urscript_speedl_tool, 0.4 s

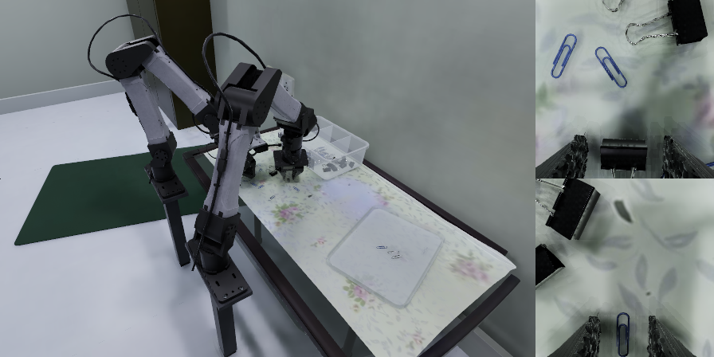R 70 617 849, -3 97 23, 100 1 10, 29. L -61 615 871, 38 90 22, 48 1 -88, 45. Camera 631, 0 59 80, 100 0 0

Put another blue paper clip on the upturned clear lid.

speedl(in_tool([0.002, -0.001, -0.003, 0.00, 0.02, 0.00]), a=5) # right
rq_move(176) # right
speedl(in_tool([0.000, 0.001, -0.002, 0.00, 0.01, 0.00]), a=5) # left
rq_move(133) # left
